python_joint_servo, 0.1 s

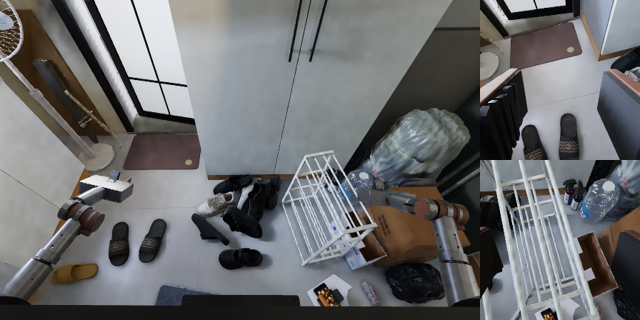R joints -109 79 118 -108 24 60 -8, 574 -496 651, 59 -4 -81, -7 -100 1, 67. L joints -74 -85 94 -103 14 40 -13, 626 470 662, 75 -2 -66, -17 -97 -16, 42. Torso joints 503. Base. Camera 153 -1 1439, 59 1 -81, 0 -100 0
right.servo_j([-1.897, 1.381, 2.065, -1.878, 0.420, 1.042, -0.133])
right.gripper.move(0.067)
left.servo_j([-1.283, -1.488, 1.649, -1.795, 0.243, 0.692, -0.223])
left.gripper.move(0.042)
torso.move(0.503)
base.move(0.000, 0.000, 0.000)

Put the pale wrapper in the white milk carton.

right.servo_j([-1.976, 1.370, 2.110, -1.931, 0.459, 1.140, -0.117])
right.gripper.move(0.066)
left.servo_j([-1.207, -1.426, 1.674, -1.804, 0.274, 0.615, -0.155])
left.gripper.move(0.040)
